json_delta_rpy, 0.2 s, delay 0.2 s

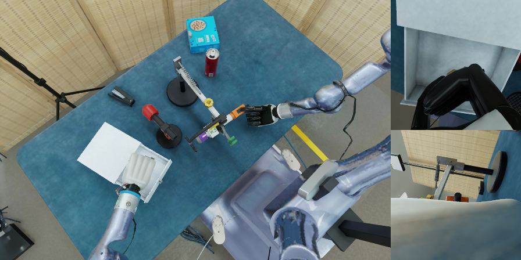R 378 -95 109, 88 45 17, 22 -6 -97, 30, tips -23 94 113, -43 117 139, -31 76 72, -48 78 65, -63 79 55. L 419 339 154, -6 -3 -100, 51 -86 0, 33, tips 10 93 116, 31 119 140, 29 79 84, 44 75 72, 59 76 62. Camera 242 261 920, 22 -19 -96, -65 -76 0

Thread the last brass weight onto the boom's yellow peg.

{"right": {"grip": 0.00}, "left": {"position": {"x": 3.4, "y": -46.5, "z": 15.1}, "rotation": {"roll": 2.4, "pitch": 3.7, "yaw": 3.0}, "grip": 0.00}}
